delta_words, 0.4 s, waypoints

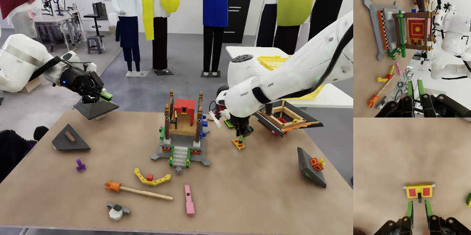R 280 524 624, 22 97 7, -29 0 96, 24. L -242 348 616, 90 37 -25, 39 -92 5, 12. Camera 577, 1 57 82, 100 -2 0

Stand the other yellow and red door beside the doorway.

R right 8 down 31 away 4 tipaway 0 close 1 L right 0 tipaway 0 open 1
